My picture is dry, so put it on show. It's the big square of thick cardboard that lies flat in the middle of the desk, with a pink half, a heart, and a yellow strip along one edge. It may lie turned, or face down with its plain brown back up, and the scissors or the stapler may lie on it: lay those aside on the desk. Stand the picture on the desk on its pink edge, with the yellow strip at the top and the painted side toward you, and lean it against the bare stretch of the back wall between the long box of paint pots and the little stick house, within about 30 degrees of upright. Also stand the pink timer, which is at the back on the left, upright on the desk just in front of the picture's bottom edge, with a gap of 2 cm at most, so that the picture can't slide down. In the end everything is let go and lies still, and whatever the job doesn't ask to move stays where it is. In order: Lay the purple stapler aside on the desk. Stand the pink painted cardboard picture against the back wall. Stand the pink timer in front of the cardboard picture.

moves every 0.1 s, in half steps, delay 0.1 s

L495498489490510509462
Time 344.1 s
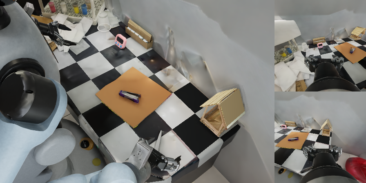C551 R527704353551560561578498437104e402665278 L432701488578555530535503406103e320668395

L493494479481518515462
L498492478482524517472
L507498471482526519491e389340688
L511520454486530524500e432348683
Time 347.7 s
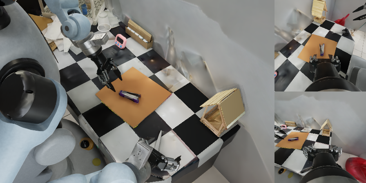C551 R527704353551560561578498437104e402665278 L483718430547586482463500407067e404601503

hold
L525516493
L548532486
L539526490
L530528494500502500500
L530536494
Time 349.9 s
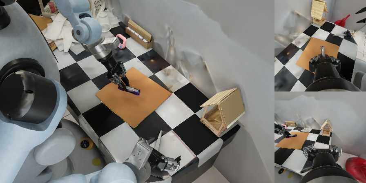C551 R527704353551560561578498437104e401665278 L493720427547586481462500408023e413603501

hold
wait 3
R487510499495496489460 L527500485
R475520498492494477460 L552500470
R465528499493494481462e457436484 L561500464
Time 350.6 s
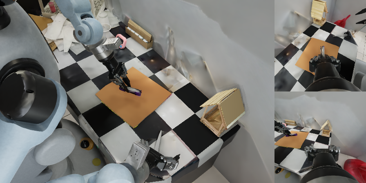C551 R526705353554558561578491439084e399663278 L496720425547586481462500407023e416603499

R465526501493492481481e471426468 L559502466
R461528500491490480492 L563504463
R463526499491492482500 L559502466
R465522501491492482500e490442476 L559502466
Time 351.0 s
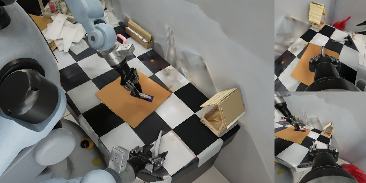C551 R519709353560552561579474445055e392651275 L508720418547586481462500408023e429606494

R465520501492490477500e503436462 L563502465
R461524502491488482500 L561502464
R463524499492490484500 L561502466
R465516501493488479500e507460478 L563502463
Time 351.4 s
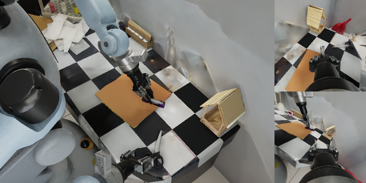C551 R513712353563545563577458453055e390642272 L519721410547586481462500408023e439608487

R465516499493490481500e520458466 L561502466
R457520501491486482500 L559506466e539532465
R457518503492484477500 L561512464e538538463
R469516500494490483500e512484484 L550510469
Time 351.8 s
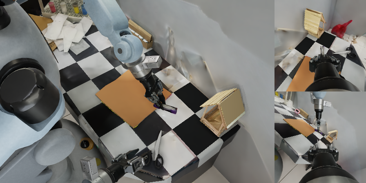C551 R506714354564538567573442463055e391636269 L531722403547586481462501408023e447612480

R465516499493488481500e521480476 L534522479
R450516505491480473500 L526538487
R447522501491480473500 L512550491
R451520500492480471500e520496482 L503550497e504544491
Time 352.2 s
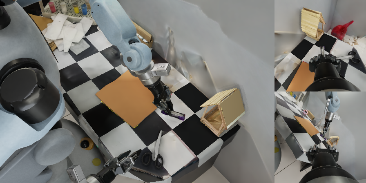C551 R496717355561529573563426477055e392634267 L538728399547586481462501407023e452618475

R451518500494478470500e538496470 L498532499e499534498
R444522500493476473500 L497512497
R446522499493478473500 L504500501500498500534
R451522500495478472500e546508471 L502500501500498500534
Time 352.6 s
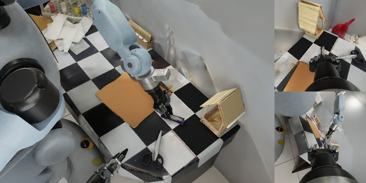C551 R487719356555520581549413489055e396635264 L538732399547586481462500407027e452622474

R456522497498480476500e564506459 L501470498500500500525
R456524497497478480500 L499440498500500500508
R465520499498484484500 L504432501
R470518497500486484500 L495466528499506496460
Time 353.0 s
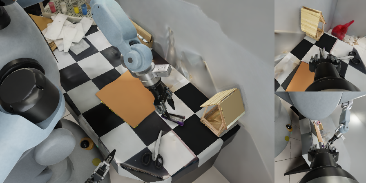C551 R478722356545513588533406497055e404637260 L538725399547586481463500407056e450619476

R468520498499484482500e545514482 L485494555498510494460
R470522495497484482500e549514481 L479508578500508494460
R477516498499488490500 L485506547499506496474
R477516498501490489500 L483506548499508496487
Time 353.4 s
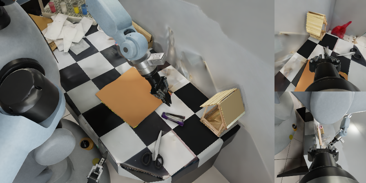C551 R472725355536508593522402500055e411640258 L536722409549584478457501410007e443615483

R470520497500486484500 L484504558498510494500
R468526496499484482500 L481508579498508494500
R481518497501490489500 L486504549499506496500
R480520495501490489500 L484506552501506498500
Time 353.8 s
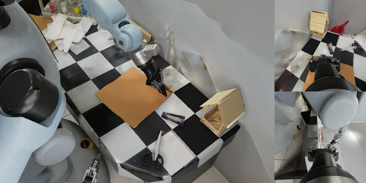C551 R467729355528504596511401501055e414645258 L533723421551582473451502413000e435613490

R470524495502484483500 L483504556498512494500
R469530493502484483500 L483508577498510494500
R482522494501490489500 L490506556
R493512496e519506495 L489504552501504496500
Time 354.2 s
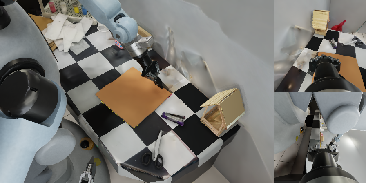C551 R461733354519499598500400499055e418650258 L530724432552580469445503417000e428611495

Re517498494 L486504559498510492500
L483508577498508494500
L488506559501504496500
L493504545501504496500
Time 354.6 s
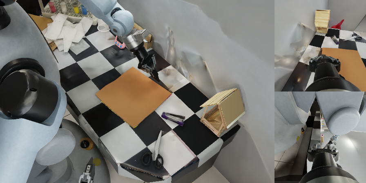C551 R460734354518499598499400499055e420650258 L527725443553577465440505420000e422610498

L491504537499506496500
L492504541499504498500
L494504533499504498500
L497502528
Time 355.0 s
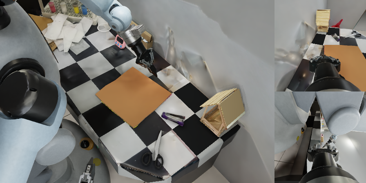C551 R460734354518499598499400499055e420650258 L525725450554575462437506423000e418610499

Re511496495 L496502524499500498500
Re513496495 L496502517e487508505
L496504516500502500500
L497502511
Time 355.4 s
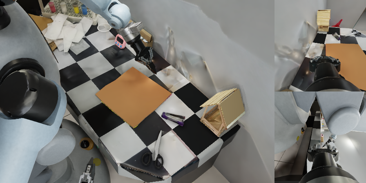C551 R460734354518499598499400499055e422650257 L524725454554575461436507424000e416611500

L499500513499502498500
L497502513
L497504513
L497504505
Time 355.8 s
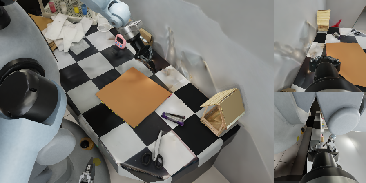C551 R460734354518499598499400499055e422650257 L524725456554574460435507425000e415611501

hold
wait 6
L491526496
L483552492
L464546474
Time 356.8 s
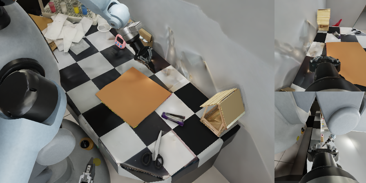C551 R460734354518499598499400499055e422650257 L523729456555574460435507424000e415613501

L456522458
L451504447
L446502444500500500500
L448500443
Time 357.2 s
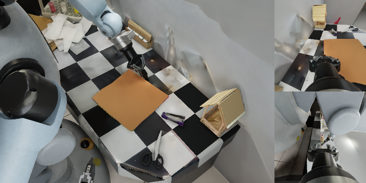C551 R460734354518499598499400499055e422650257 L515733449555574461436508424000e412615502

L446500442
L448498443e473510507
L446500444e473512507
L450498441496498501500
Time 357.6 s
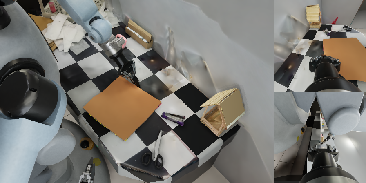C551 R460734354518499598499400499055e422650257 L504733438555574462436509424000e407616503

L448498441
L449500445
L457500453
L466500463
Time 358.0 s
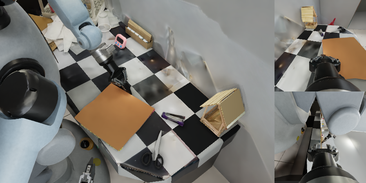C551 R460734354518499598499400499055e422650257 L496733429556574462437508423000e404617504

L480500478
L483502482
L483502484
L480502480
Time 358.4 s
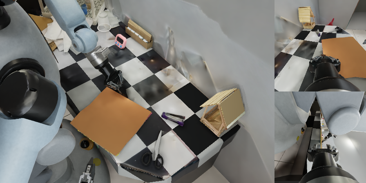C551 R460734354518499598499400499055e422650257 L491733425556574461437507423000e403618504

L486500485
L488500487499502502500
L489500490
L489500490
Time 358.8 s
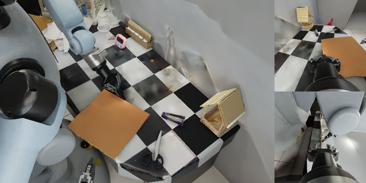C551 R460734354518499598499400499055e422650257 L489733422555574461436507423000e403619504

L489500488
L489500490
L492502494
L497502497
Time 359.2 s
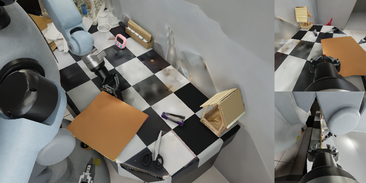C551 R460734354518499598499400499055e422650257 L488733421555574460436506423000e403619504

hold
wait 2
L498500499493492506500
L498500499486482510500
L494500491489488507500
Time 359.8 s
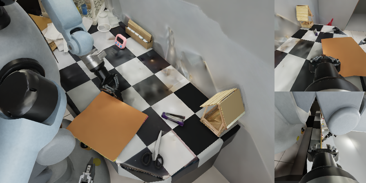C551 R460734354518499598499400499055e422650257 L487733421554574460439502420000e402619504

L490500484495498503500
L487500483
L490500486
L491500488e512492499
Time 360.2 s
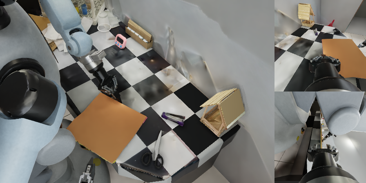C551 R460734354518499598499400499055e422650257 L486733419554574459442498419000e402621504

L491500488499500502500e514492498
L491500488
L491500490
L494500491
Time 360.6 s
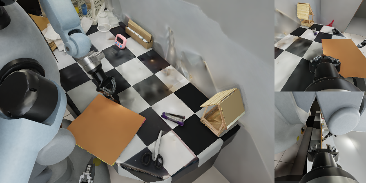C551 R460734354518499598499400499055e422650257 L484733417553574459442497418000e403620504

L497500495
hold
hold
hold
R522500515500500500481 L496476507
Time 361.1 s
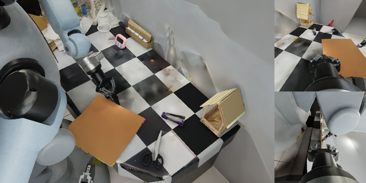C551 R460734354518499598499400499055e422650257 L484733416553574459442496418000e402619504

R544500528500500500481 L492452518
R539494538501500498487 L479456540497490497540
R518494537 L466474554497480495540
R506496538 L455486559498476499540
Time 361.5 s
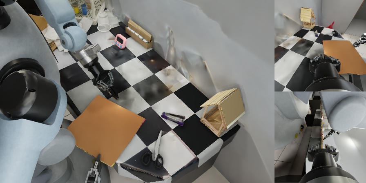C551 R467734359518500598499400500037e424653258 L480727422556573461446496416018e394615506

R502496524 L476488533498486499540
R501496510501500502464e508500498 L480488536499484496540
R499500502501500502464e507498496 L475486554499478496540
R498498501500498500476 L469488557497476497536
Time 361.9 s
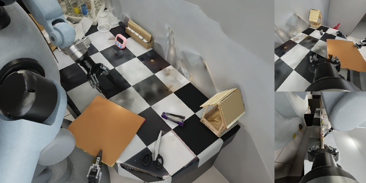C551 R467733363518499598499400499007e424654258 L473724433562572469459496409080e376614506

R498500501500500500494 L478486559497474495522
R499500498500500500494 L480488565497470497510
R498500499500500500494 L483490556499476498500
L490490556499474496500e439506481
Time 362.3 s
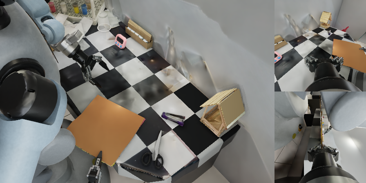C551 R467733363518499598499400500007e424654258 L469723444568570479475495403102e362614503

L493488568499468496500
L493492551499476498500
R505490505 L500492549499476498500
R513478509 L502492565499470496500
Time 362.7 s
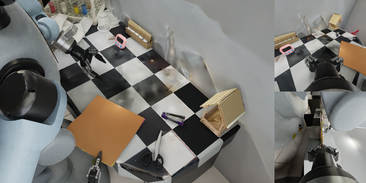C551 R467733363518500598499400500007e424653258 L467721456572569492494495400102e352614500

R512478507 L502492549501478496500
R510476508 L505496552501476498500
R513474509 L508494564499470498500
R512478507 L508494546499480498500
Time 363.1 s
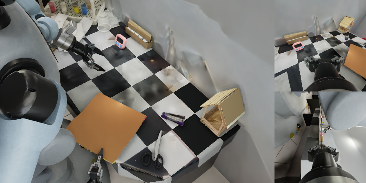C551 R469730364518500598499400500007e425651257 L468720467573568506513495401102e350615499

R505488505 L511494549502478499500
L515494566504468499500
L514494546503478497500
L512496545501480498500
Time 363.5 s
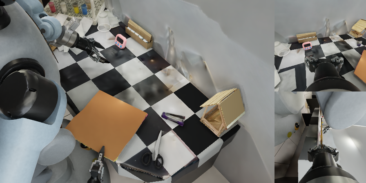C551 R470728365518500598499400500007e425650256 L470719478571567521531496405102e354615501

L512494563502470499500
L514492548504478499500
L513492542504480499500
L509496551504476499500
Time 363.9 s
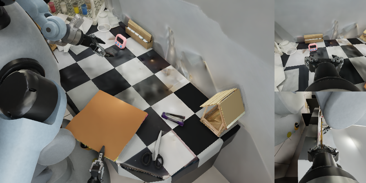C551 R470728365518499598499400500007e425650256 L471718488567566533547497412102e359616502

L513492548503480497500
L507496527502488499500
L505494526502490499500
L503494526502488499500
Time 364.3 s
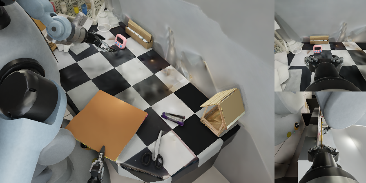C551 R470727365518499598499400500007e425650256 L472717496562566543558499419102e364617504

L503494528504488499500
L506496521502490499500
L503496518502492499500
L504494515501494498500
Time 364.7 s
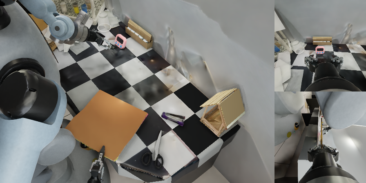C551 R470727365518499598499400500007e425650256 L472717500559565548564500423102e366617504

L502498514502494499500
L502498514
L504496514502494499500
L502496514501494498500
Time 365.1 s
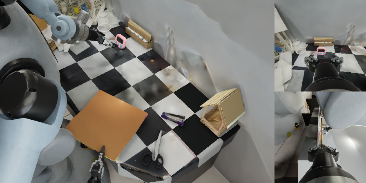C551 R470727365518499598499400500007e425650256 L472716503556564552567501426102e367617505

L504496507
hold
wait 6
R531472515493498506494
R564446531488498509494
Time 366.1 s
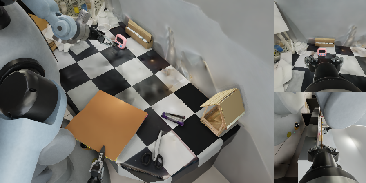C551 R471727365518501598501400501007e426649256 L473716504557564552568500426102e368617505

R578424546488496509494
R573428549487496512494
R563438546488496509494
R554450540487498507494e556472484
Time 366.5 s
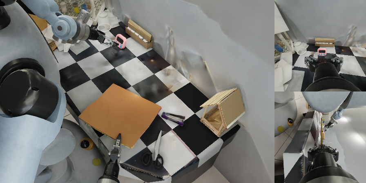C551 R487716373516514598510401512007e432642252 L473716504557564552568500426102e368617505

R549458537487498507494e564470483
R525474525493498504494
R537464532489498507494
R563454544481502515494
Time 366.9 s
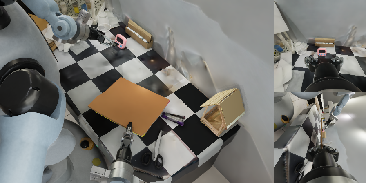C551 R496710379514524596517404521007e443637249 L473716504557564552568500426102e368617505

R572430562479500514494e597472498
R566432563477500514494e611470504
R563430566475500517494
R565430568475502517494
